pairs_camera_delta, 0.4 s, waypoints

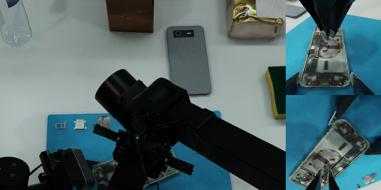R -7 119 861, -11 43 90, -91 -41 9, 11. L -73 156 875, 82 -14 56, 42 81 -41, 73. Camera 860, 2 -47 -88

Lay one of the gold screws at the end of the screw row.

R: position x=-4 y=+18 z=-10 rotation rx=-1.6 ry=+1.4 rz=+5.3 grip=-1 | L: position x=+0 y=+0 z=+0 rotation rx=+0.1 ry=+0.1 rz=+0.0 grip=-12
